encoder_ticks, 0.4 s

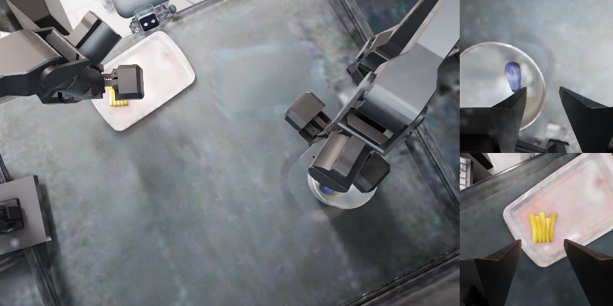R joints 32 100 64 -47 -6 -45, -157 -124 73, -15 6 -99, 34 94 1, 58. L joints 24 74 57 -64 0 12, 128 218 111, 8 -13 -99, -93 -37 -3, 44. Camera 144 35 749, -12 4 -99, 38 92 -1
2411,3181,2777,1509,1977,1539,58,2324,2885,2691,1317,2046,2179,44

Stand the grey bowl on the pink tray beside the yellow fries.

2433,2817,2604,1439,2024,1682,71,2324,2891,2655,1360,2046,2180,0
